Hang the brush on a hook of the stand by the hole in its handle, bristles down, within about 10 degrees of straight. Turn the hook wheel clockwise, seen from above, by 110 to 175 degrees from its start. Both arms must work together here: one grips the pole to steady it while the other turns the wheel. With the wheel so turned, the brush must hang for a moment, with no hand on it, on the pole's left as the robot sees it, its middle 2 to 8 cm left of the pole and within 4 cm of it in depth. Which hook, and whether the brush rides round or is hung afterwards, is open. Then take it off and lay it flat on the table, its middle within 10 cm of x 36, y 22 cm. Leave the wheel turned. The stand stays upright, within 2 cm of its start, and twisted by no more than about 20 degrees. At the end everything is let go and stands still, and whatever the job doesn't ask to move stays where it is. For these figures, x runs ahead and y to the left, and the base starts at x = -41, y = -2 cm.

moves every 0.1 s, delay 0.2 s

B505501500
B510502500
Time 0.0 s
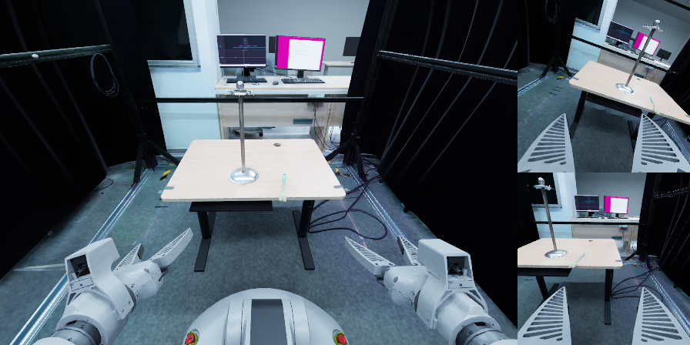C533 R569604337497536593600499504119e552563175 L443604336501537593594468512119e456563173 E500533

B514503500
B518504500
B520505500
B521506500
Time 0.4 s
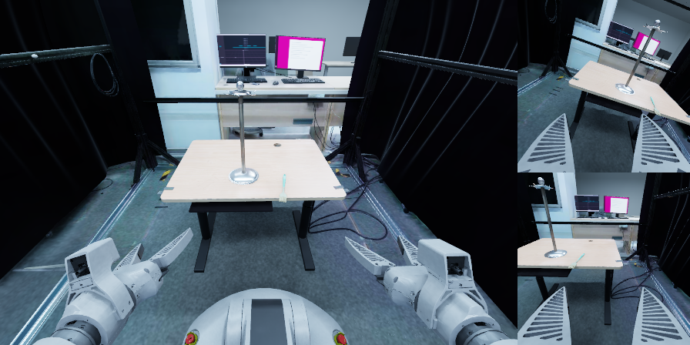C533 R569604337497536593600499504119e552563175 L443604336501537593594468512119e456563173 E500533

B522506500
B522506500
B522506500
B522506500
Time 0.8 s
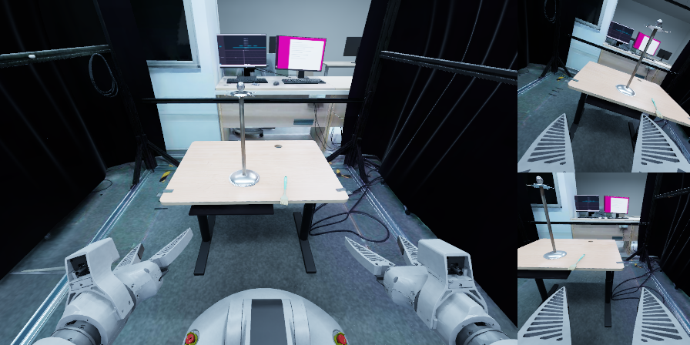C533 R566605333497536593600499503119e548565171 L440605333501537593594468511119e452564170 E500533

B521506500
B521506500
B521506500
B521506500
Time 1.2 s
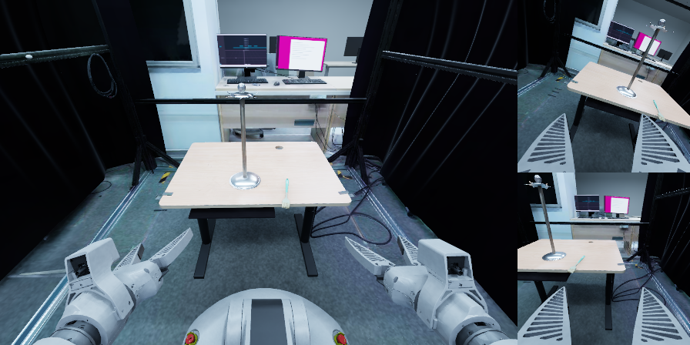C533 R571605334498536593600499502119e553564172 L446605334502537593594468511119e457564171 E500533

B522506500
B522506500
B522506500
B522506500
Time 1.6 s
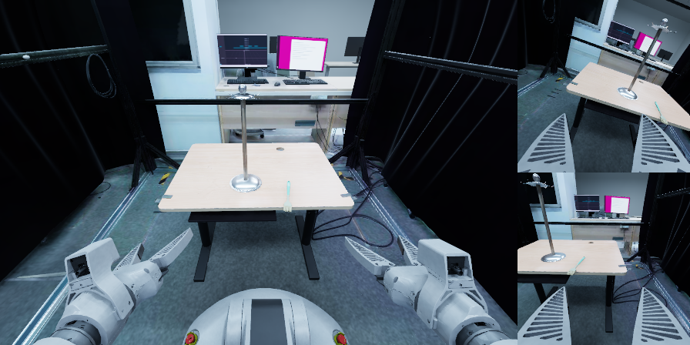C533 R569606336497536593600499503119e551565174 L444606336501537593594468511119e455565173 E500533

B522506500
B521506500
B521506500
B521506500
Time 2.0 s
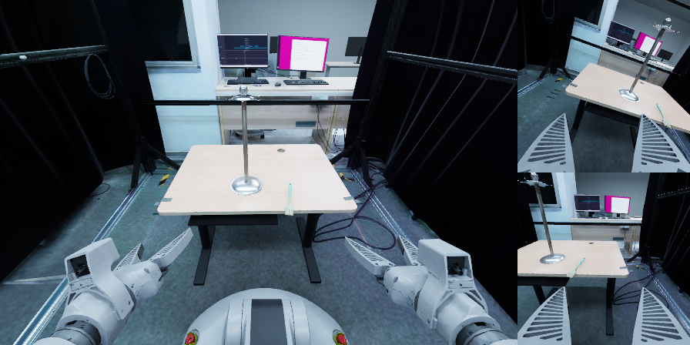C533 R567602340498536593600499503119e549562178 L441602340501537593594468511119e453561177 E500533

B521506500
B522506500
B522506500
B522506500
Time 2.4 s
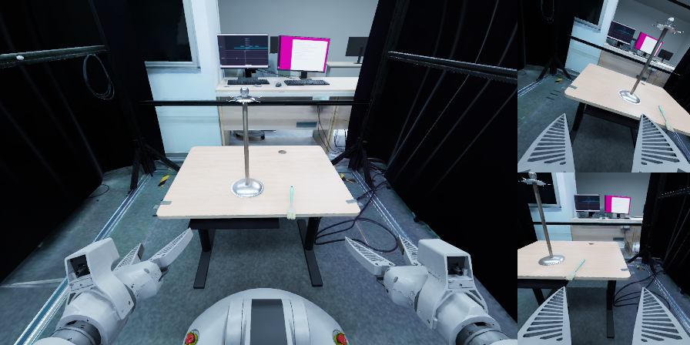C533 R568605336498536593600499503119e551564174 L443605335501537593594468511119e455564173 E500533

B522506500
B521505500
B521505500
B521505500
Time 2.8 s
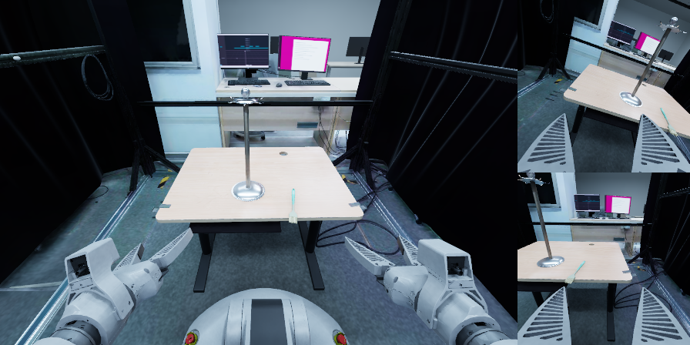C533 R569600340496536593600499504119e553559178 L444600338500537593594468513119e458559175 E500533

B521506500
B522506500
B522506500
B522506500
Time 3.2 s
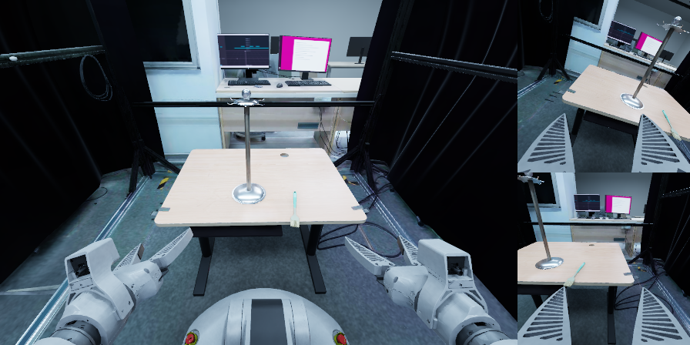C533 R568604337498536593600499503119e550564175 L443605337501537593594468511119e454563174 E500533

B522506500
B522506500
B521506500
B521506500
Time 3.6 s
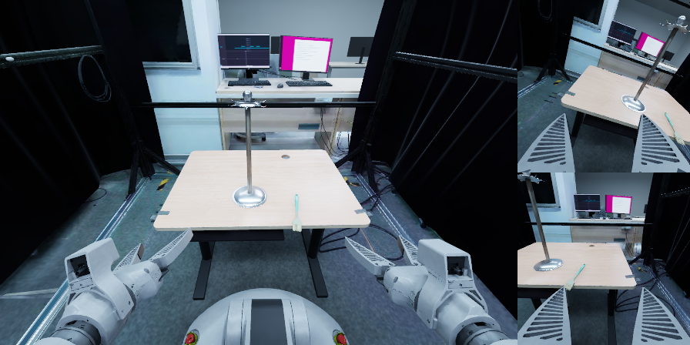C533 R569605336498536593600499503119e551565174 L444605336502537593594468511119e455564173 E500533

B521506500
B521506500
B522506500
B522506500
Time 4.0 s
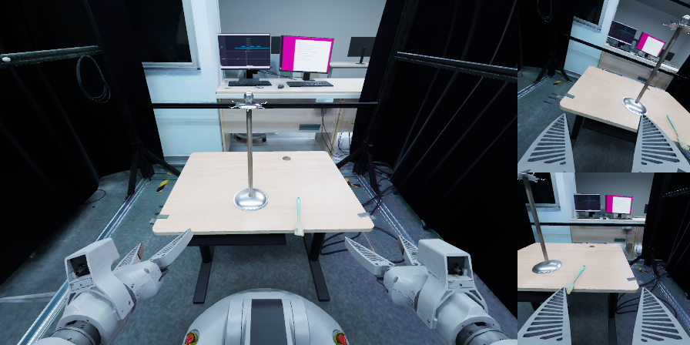C533 R571605336498536593600499503119e553564174 L446605336501537593594468511119e457563173 E500533

B522506500
B517505500
B512503500
B507502500
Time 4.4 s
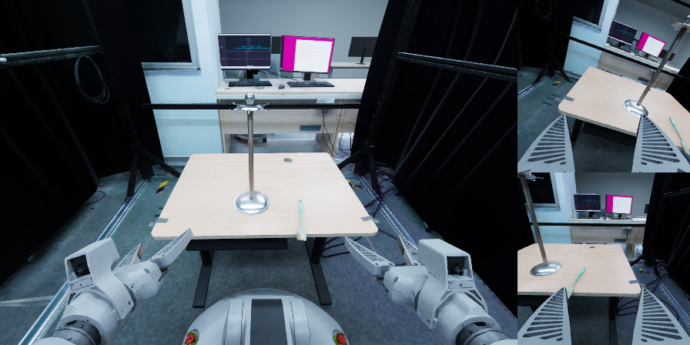C533 R570607335498536593600499502119e552566173 L445607335502537593594468511119e456566172 E500533

hold
hold
hold
hold
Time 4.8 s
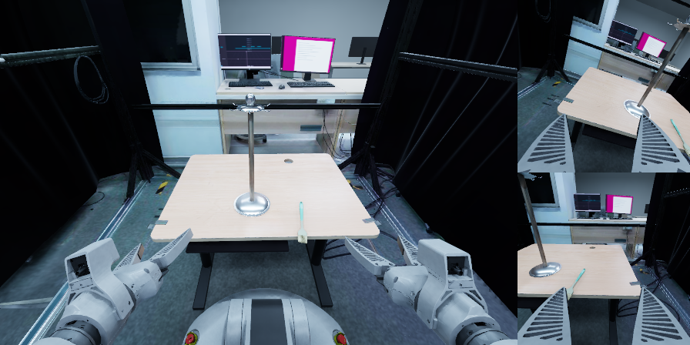C533 R573608337498536593600499503119e555568175 L448608337501537593594468511119e459567174 E500533

R492497508501497501460 L505495510502502502460
R484494516502494501460 L510490519504504503460
R479491523503492501462 L513486527505506504460e466529518
R476491526504491502486 L514484530506507505460e460532523
R475490528504491502495 L516482532506508505460
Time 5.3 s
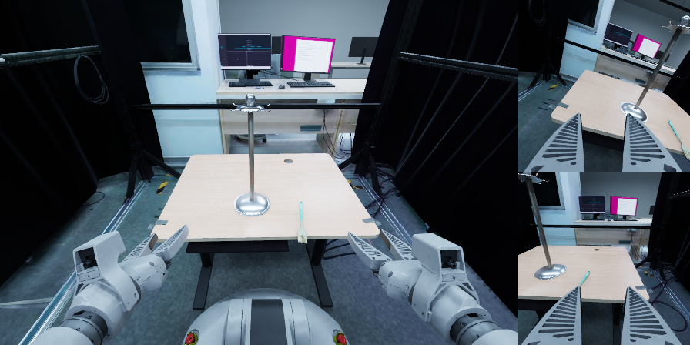C533 R569606341492534594600500508070e557572178 L450605341504534594595470507070e456572177 E500533

R484493519502494501500 L510487522504505503460
R484491519503494501500 L509486522505504503475
R479491523503492502500 L512486527505505505500e478524529
R476490527504491502500 L515483531506507505500e475527536
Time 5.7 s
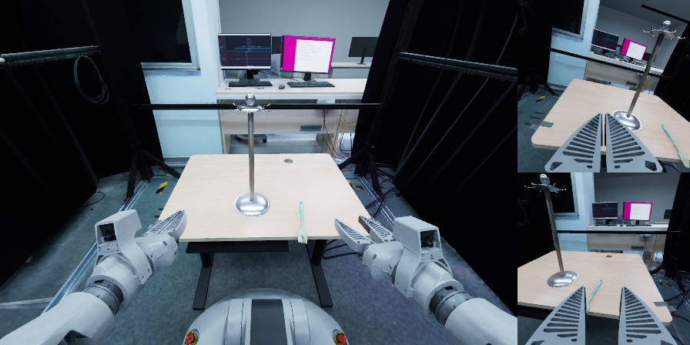C533 R561603348483530594598501518059e562582185 L455600350510528595597475497004e446581184 E500533

R484492520503494501500 L511487522505505503500
R483492519503494501500 L510487522504504503500
R478491523503492502500 L513484527505506504500
R474489527503491502500 L514481532507507506500
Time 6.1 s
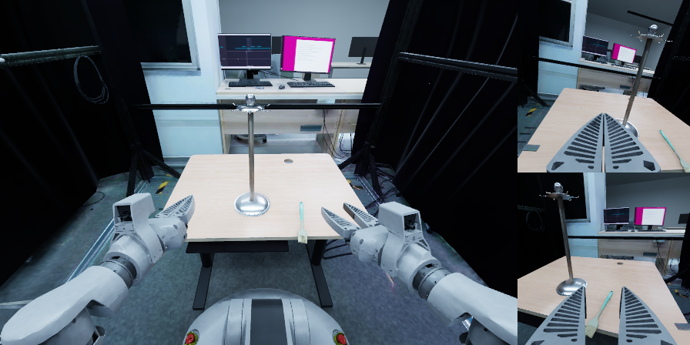C533 R553600357472525592596503529059e566593197 L460595361516522596597481488000e438590196 E500533

R483492519502494501500 L509487522505504504500
R482491519503493501500e513513527 L511486521504504503500
R477491523503491502500e514515534 L514483525505506504500
R474489527504491502500 L516480528506507505500
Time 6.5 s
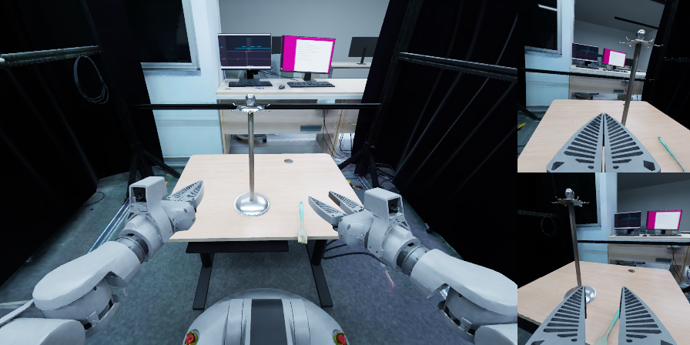C533 R545597365462522590592504538059e570600208 L465589370522517596597487480000e433597208 E500533

R483491518503494501500 L510486519504504503500
R484490518503494501500 L511484515504504502500
R478489523504492502500 L516481516505505502500
R474486528504490502500 L519477519506506502500
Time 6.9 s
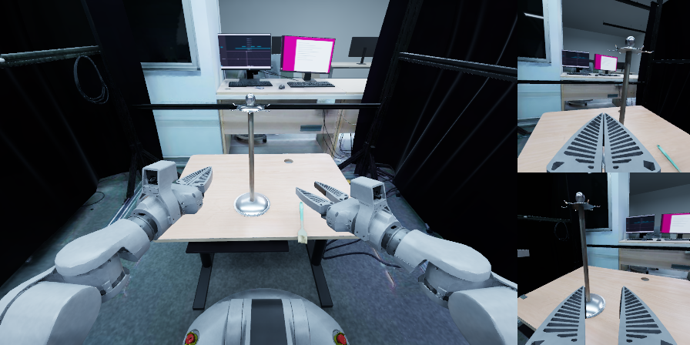C533 R537594373452517586588504548059e574605220 L470583378529512595596493472000e428600220 E500533

R484489519503494501500 L511483513504504501500
R484488519503494501500 L512481509504504501500
R477489523504492502500 L519476508505505500500
R476485528505491502500 L523473508505506499500
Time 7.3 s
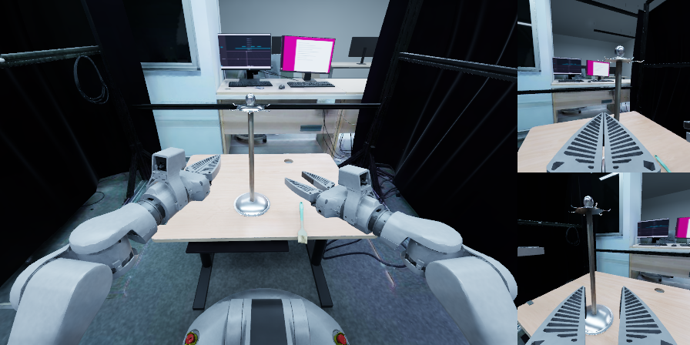C533 R529591381443513581582504557059e576607233 L476576384535506593594497465000e426602229 E500533

R485489519503494501500 L514481506504504499500
R485488519503494501500 L515481503504504499500
R477488522504492502500 L521475502504505499500
R477486525504492502500 L523471502504505498500
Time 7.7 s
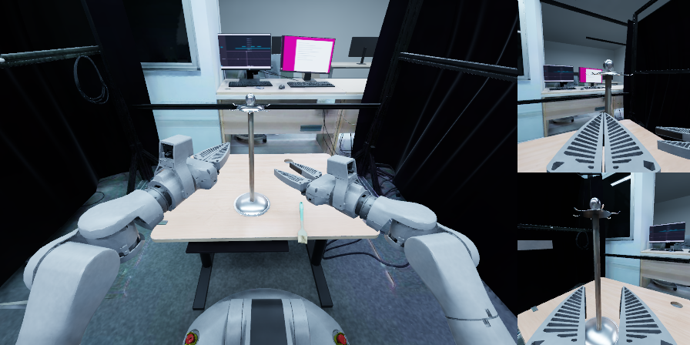C533 R521588389435509575576503565059e577608246 L483568386541501591591498459000e425603236 E500533

R485488519503494501500 L516478501503504499500
R488488516503495501500 L513482501503503499500
R487490515503495501500 L513483501503503499500
R488491514502495501500 L512484501503503498500
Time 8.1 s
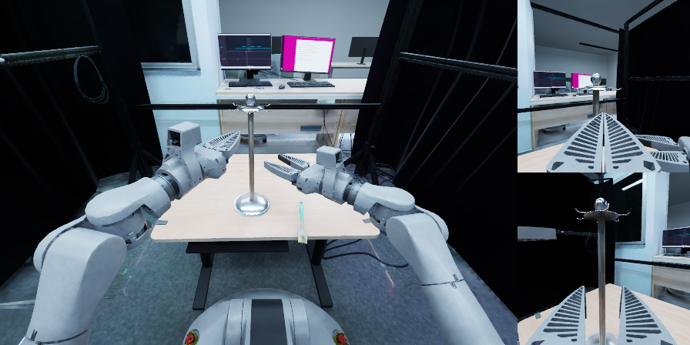C533 R514585396428504569569502572059e577607257 L491559386547496588588499453000e426604242 E500533

R490492511502496501500 L510487501502502499500
R492492509502497501500 L508489500502502499500
R493494507 L506490501
R494494506501498501500 L505492501
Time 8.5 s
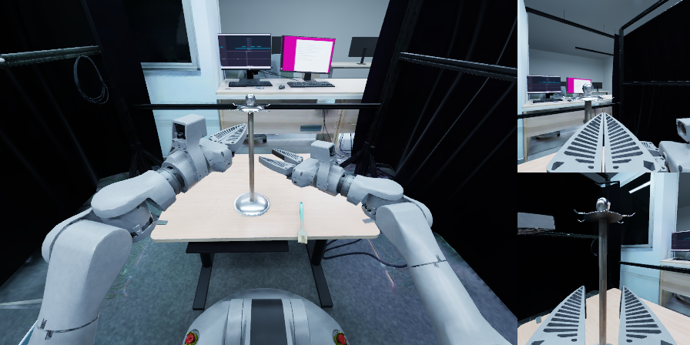C533 R510584401424502565565501576059e577606265 L495554386550492587587499450000e426604246 E500533

R494495505 L504494501501501499500
R495495505501498500500 L503494501
R495495505 L504494501
R496495505501498501500 L505494500501501499500
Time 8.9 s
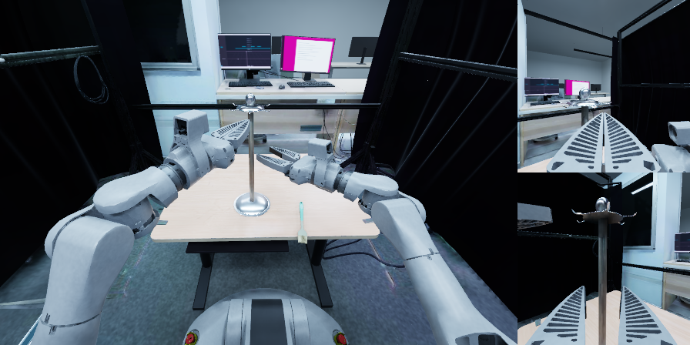C533 R508583403422501563563501578059e576605268 L497552386551491586586499449000e427604247 E500533

R496496503 L503495500
R497496502 L501497501
R497496501 L501498501
R498497501
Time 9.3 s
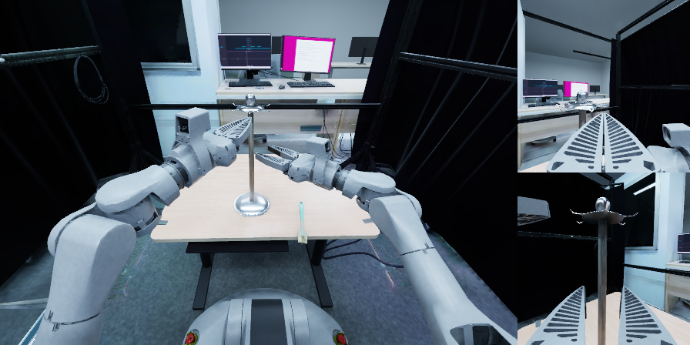C533 R507582404421500562562501579059e576604270 L498550386551490585586499448000e427604248 E500533

R498497500
R498497500
R499498500
hold
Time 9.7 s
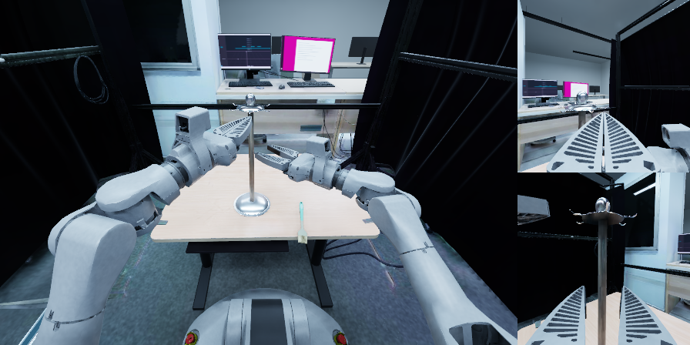C533 R507582404421500561561501579059e576604271 L498550386551489585586499448000e427604249 E500533

hold
hold
hold
R496500503500500500477 L501500503
R491500506500500500477 L503500505
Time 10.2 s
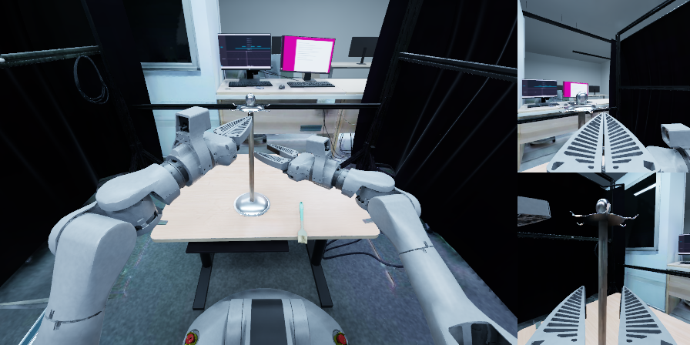C533 R506581404421500561561500579059e575604271 L499550386551489585585499448000e427604249 E500533

R486500512500500500491 L505499509
R483500516 L507498512
R485499516 L507497514
R487499514 L507497514
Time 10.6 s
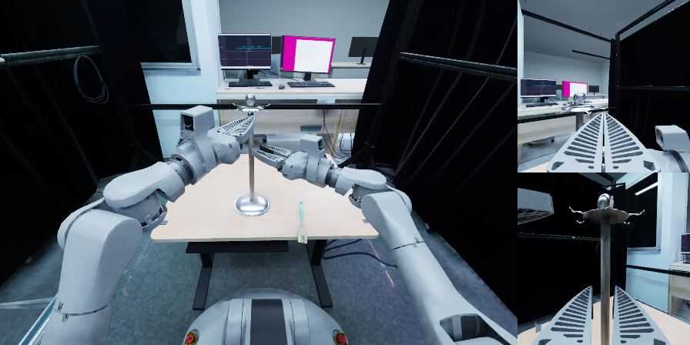C533 R502581406420500560560501580034e574604273 L500550388552489585585498448000e428604251 E500533

R491500511 L506497514
R493500509 L506497514
R497501506 L503498509
R500501504 L500498504
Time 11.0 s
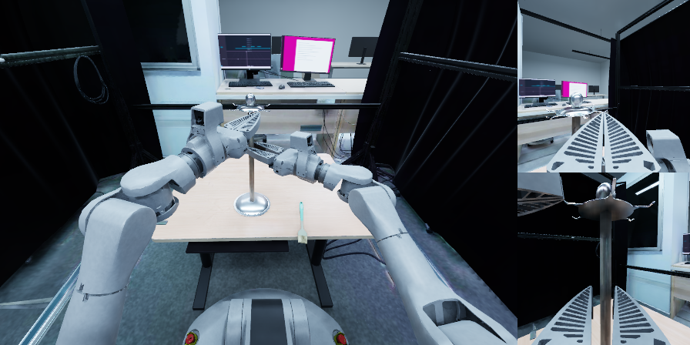C533 R496581411420499560560501580034e570602277 L504549393552489585585498448000e429604257 E500533

R502501503501501499466 L498499502
R502502502501501499466 L498500501
R501502501500501499483
R501502501500501499483
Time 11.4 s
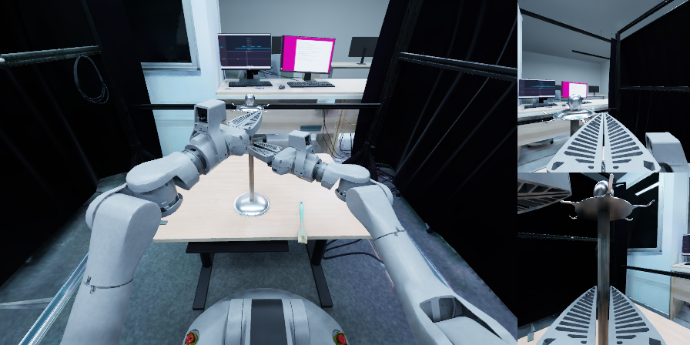C533 R495581412420499561561501580018e569602278 L505549395552489585585498448000e430604260 E500533

R501502501500501499483
R501502501 L496500501
R501502500 L493500502500501501500
R501502500 L490501502500502501500
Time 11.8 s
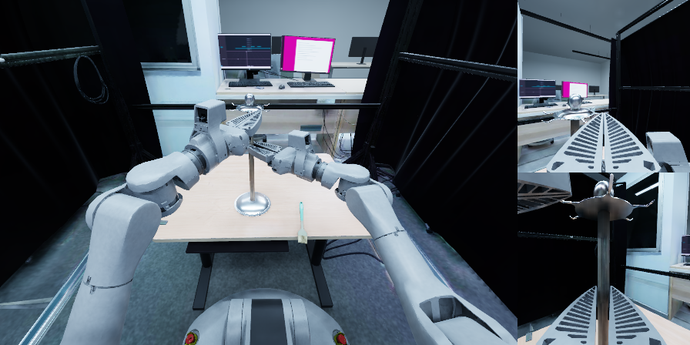C533 R495580412421499561561500579018e569602278 L505549395552489585585499448000e430604260 E500533

R501502500 L487501502500503500500
L485500503
L485500503500502500500
L483500504500506500500
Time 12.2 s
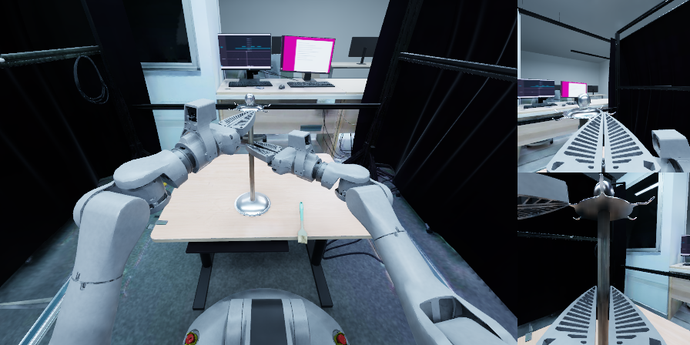C533 R495580412421499561561500579018e569602278 L500549396553490584584499446000e427603260 E500533

L479499506500508500500
L476499511501509500500
L477498514501511500500
L479498520500511501500
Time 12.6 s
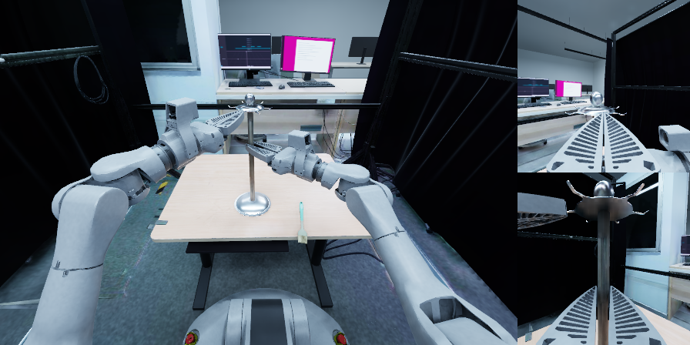C533 R495580412421499561561500579018e569602278 L492549398560490579580498439000e422600262 E500533

L482497524501510501500
L487495526501509500500
L492495526501509500500
L498494523501509500500
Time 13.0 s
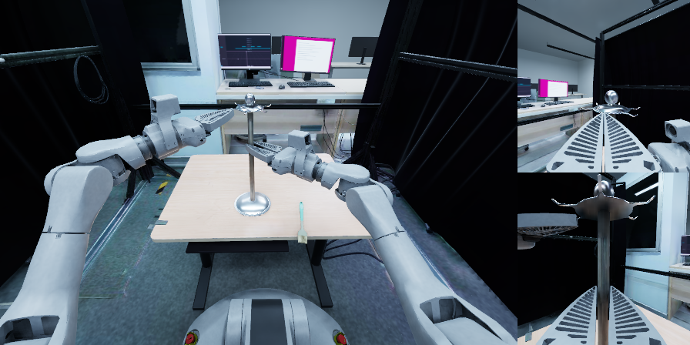C533 R495580412421499561561500579018e569602278 L484550406572490569569498428000e414592271 E500533

L500493522501508500500
L501493519501506500500
L502494517501505500500
L502495510501503500500
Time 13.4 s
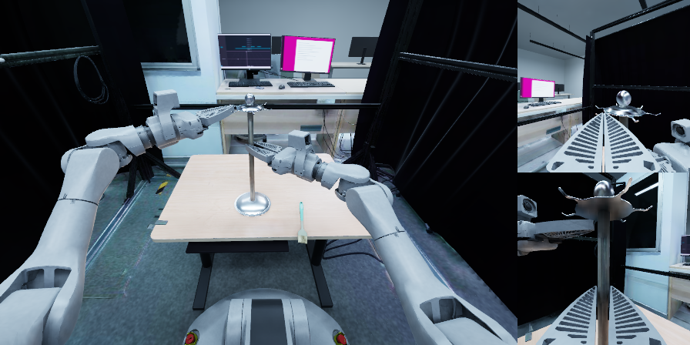C533 R495581412421499561561500579018e569602278 L484550415580490560560498420000e412584284 E500533

L500495504
L498498498
L497500496
L491501492
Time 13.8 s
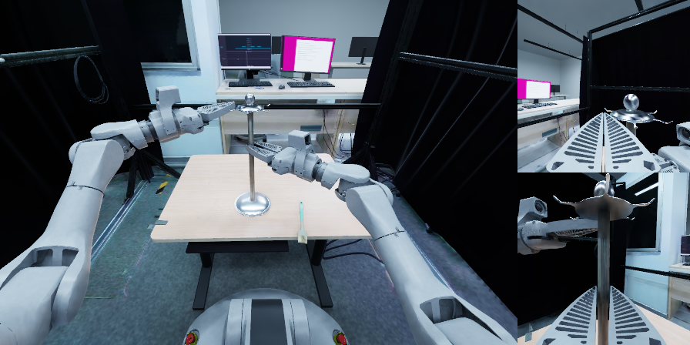C533 R495581412421499561561500579018e569602278 L484549419581489557557498418000e412581289 E500533

L488502488
L488503488
L494503493
L495503494
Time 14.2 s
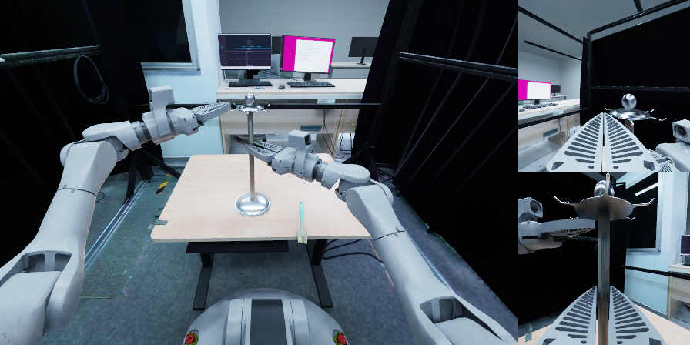C533 R495581412421499561561500579018e569602278 L480549416581489557557499418000e411581287 E500533

L495502493
L495502493e491496494
L496501494e491495494
L494503496
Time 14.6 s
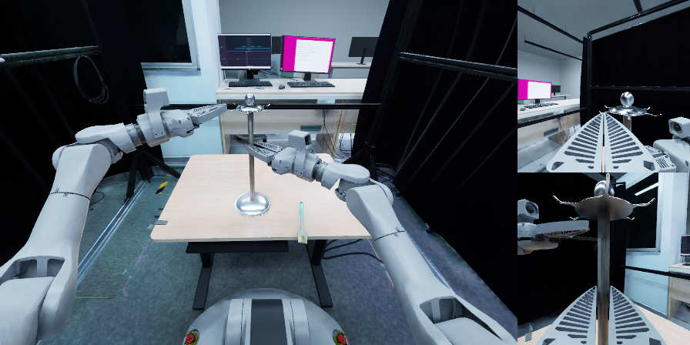C533 R495581412421499561561500579018e569602278 L478549414581489557557498418000e409581285 E500533

L495502496
L495500495
L497500495
L499500496
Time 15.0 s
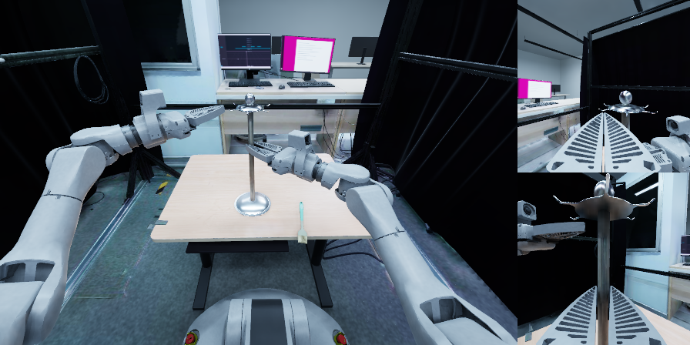C533 R495581412421499561561500579018e569602278 L476550413581490557557498418000e407580283 E500533

L500500497
L500499498
hold
L500499498
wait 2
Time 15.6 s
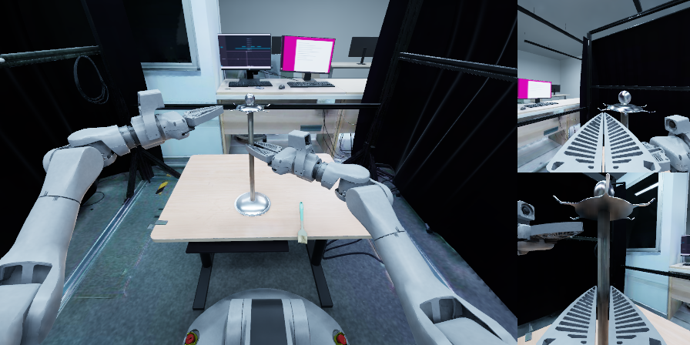C533 R495581412421499561561500579018e569602278 L476550412581490557557498418000e407581282 E500533

hold
R499501500500500500540 L500508495498500503500
R499501500500500500540 L500516491496499506500
R500500500500500500535 L499527487493497509500
R499497500500500501510 L498534484491496511500
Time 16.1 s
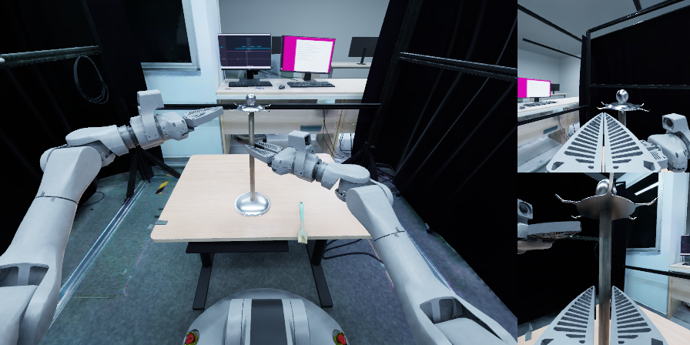C533 R495581412421500562562500579038e569602278 L476551410582492557557499418000e406580280 E500533

R499497500 L499532485492496510500
R500498500 L498532485492496510500
R500498501 L498535484491496511500
R500498500 L498531486492497510500
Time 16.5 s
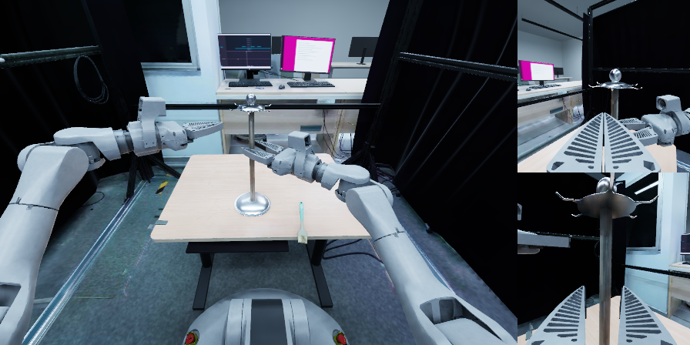C533 R495582412421500562562500579059e569602278 L476560405580507560560498420000e402580274 E500533

R505498496 L502530487492497510500
R512498491 L504533486491496511500
R512500491 L505528488493497509500
R518502486 L509526490493498508540
